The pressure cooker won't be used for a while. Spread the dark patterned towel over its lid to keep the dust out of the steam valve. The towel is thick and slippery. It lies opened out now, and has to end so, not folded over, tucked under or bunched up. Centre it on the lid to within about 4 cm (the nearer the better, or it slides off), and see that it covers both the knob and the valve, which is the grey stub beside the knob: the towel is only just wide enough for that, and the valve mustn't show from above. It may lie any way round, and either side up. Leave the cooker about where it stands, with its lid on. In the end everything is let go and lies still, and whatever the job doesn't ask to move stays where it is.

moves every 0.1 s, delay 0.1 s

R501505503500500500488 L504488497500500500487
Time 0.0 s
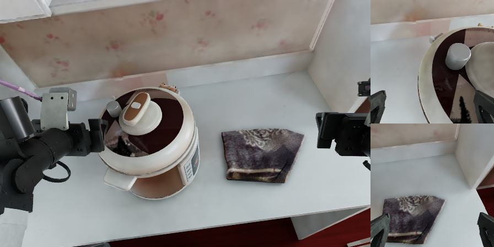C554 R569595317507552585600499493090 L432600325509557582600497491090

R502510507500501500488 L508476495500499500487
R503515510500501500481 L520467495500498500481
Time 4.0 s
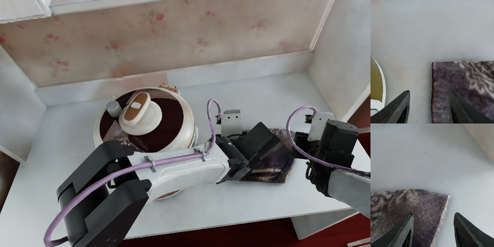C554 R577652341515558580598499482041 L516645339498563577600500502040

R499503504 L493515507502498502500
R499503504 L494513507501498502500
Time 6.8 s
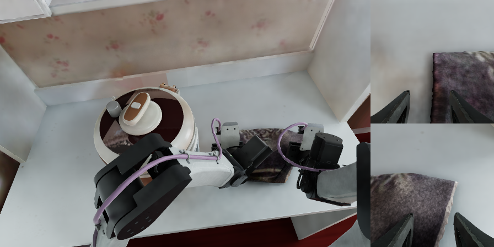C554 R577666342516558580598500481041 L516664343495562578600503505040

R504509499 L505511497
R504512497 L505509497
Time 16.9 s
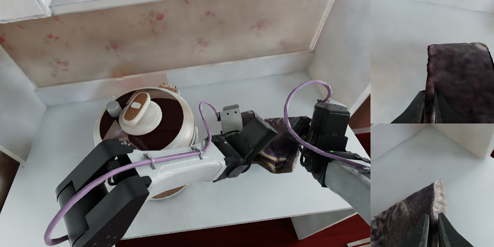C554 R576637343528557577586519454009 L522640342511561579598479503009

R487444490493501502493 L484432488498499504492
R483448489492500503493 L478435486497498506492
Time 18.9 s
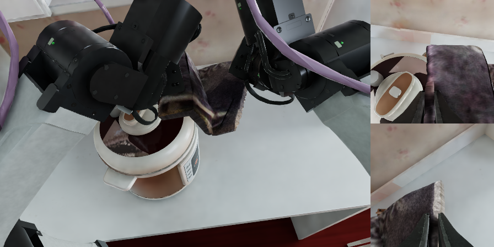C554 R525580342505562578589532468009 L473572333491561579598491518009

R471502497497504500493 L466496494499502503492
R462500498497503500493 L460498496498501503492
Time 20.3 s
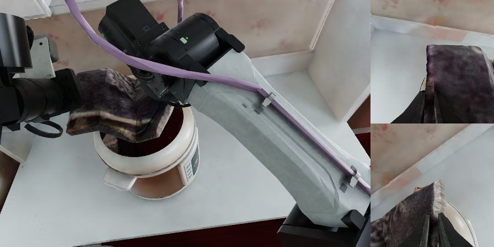C554 R490585341507565575588532465008 L432581330489567574597492522009

R509525493503512501493 L509519518508515487492
R507505495506510504493 L512510515507514489492
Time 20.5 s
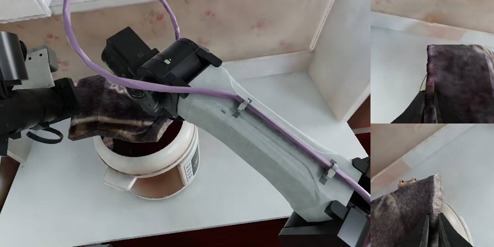C554 R490595340513568572588526460008 L431586331495567574597486519009

R506501496506509505493 L513507512507513491492
R505504496505508504493 L511506510506511492492
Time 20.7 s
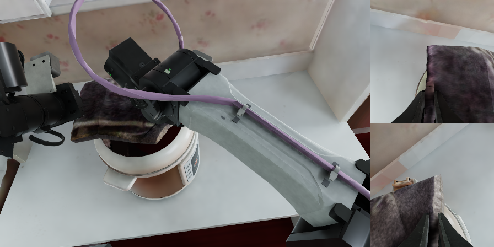C554 R491596339514567573586528457008 L431590333502566575597481514009

R506510495503507502493 L508509508505509493492
R505507496503506501493 L508504506505508494492
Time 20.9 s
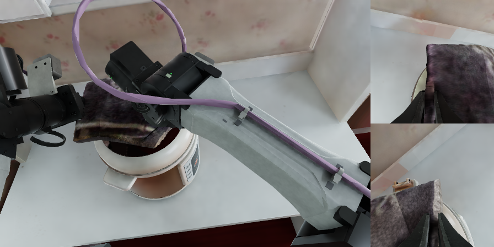C554 R492599338515567573584530455008 L431593334508565576597476511009

R505505497503505501493 L508502506505507496492
R505503497504505500493 L507501505505506497492
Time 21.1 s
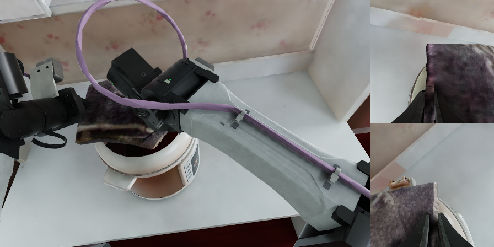C554 R491600338516567572584530454008 L431594335510564576596474509009

R506503497504505500493 L507503504504505497492
R506503498503505499493 L506504503504504497492
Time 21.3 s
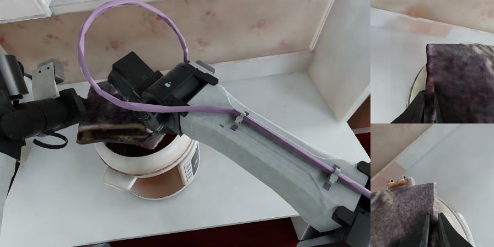C554 R491601338516567573583531454008 L431595335512564576596473508009

R507504498503504499493 L505504503504504498492
R507505497503504499493 L504504503504504498492
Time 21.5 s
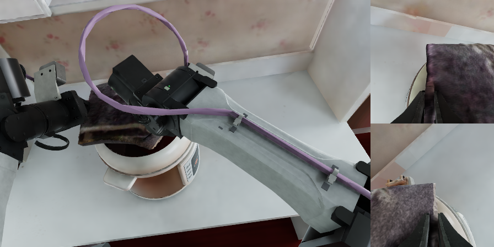C554 R491602338516567573583531453008 L431597335513564576596472507009

R507504497503504499493 L504501503503504498492
R506499498503504499493 L504498503503504499492
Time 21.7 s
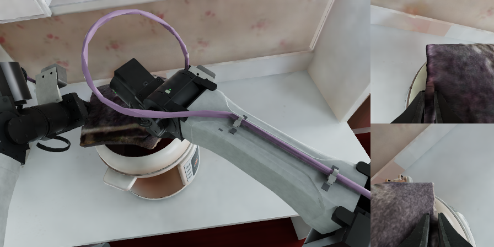C554 R491604338516567573582532453008 L431598335514563576596471506009

R507497498502503498493 L504497502503503499492
R507497498502503498493 L504498502503503499492
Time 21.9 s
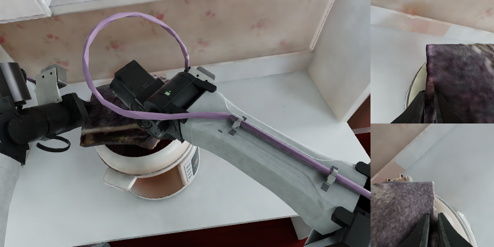C554 R491604338516566573582532453008 L431598336514563576596471506009

R507497498502503498493 L504498502502503499492
R508497498502503498493 L504498502502503499492
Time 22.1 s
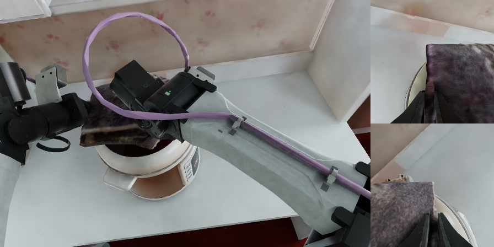C554 R491604338516566573582533453008 L432598336515563576596471505009

R507498498502503498493 L504498501
R506499498501502498493 L503499500
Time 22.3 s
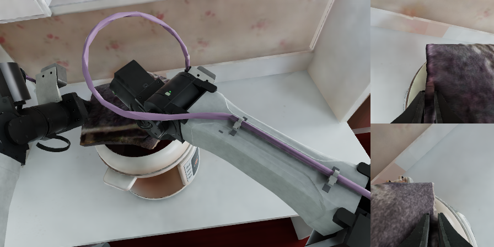C554 R492603338517565574581533452008 L432597336516562577595471504009

R504501498 L502500500
R503502499
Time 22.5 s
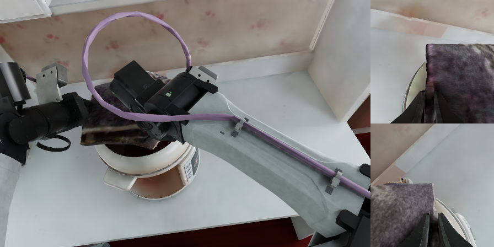C554 R492603337518564574581533452008 L432597336517561577595470503009

R502502499
hold
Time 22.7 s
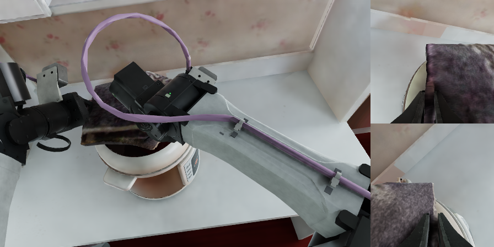C554 R493603337518564574581533452008 L433597336517561577595470502009

hold
hold
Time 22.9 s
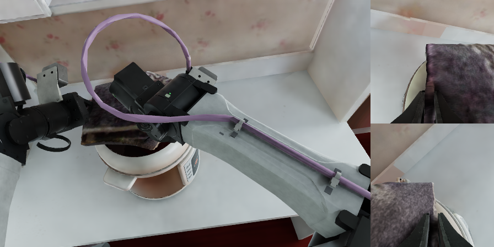C554 R493603337519564574581532452008 L433597336517561577595470502009

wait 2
R502501499499500500523 L498501499500499501522
R503501498500500500523 L496502499500499501522
